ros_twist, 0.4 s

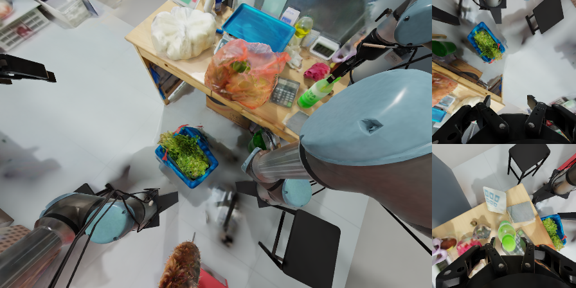R 410 -576 205, 1 0 -100, -37 93 -1, 66. L 370 378 346, 48 0 -88, 2 100 1, 88. Camera 70 1 650, 26 -10 -96, -15 -99 6

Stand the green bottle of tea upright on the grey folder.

right_twist: {linear: {x: 0.001, y: -0.001, z: 0.001}, angular: {x: -0.01, y: -0.01, z: 0.00}}
right_gripper: {position: 0.025}
left_twist: {linear: {x: 0.000, y: 0.000, z: 0.000}, angular: {x: 0.00, y: 0.00, z: 0.00}}
left_gripper: {position: 0.088}
